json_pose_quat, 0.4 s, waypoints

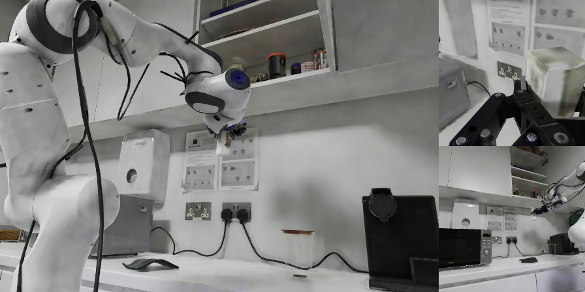R 545 -43 452, 80 57 -17, 58 -82 -2, 48. Camera -355 -561 130, 83 49 27, 50 -86 4
{"arm": {"position": [0.545, -0.043, 0.452], "rotation": [0.204, -0.730, -0.223, -0.613], "gripper": 0.048}}

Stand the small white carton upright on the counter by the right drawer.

{"arm": {"position": [0.556, -0.065, 0.285], "rotation": [0.188, -0.728, -0.224, -0.620], "gripper": 0.008}}
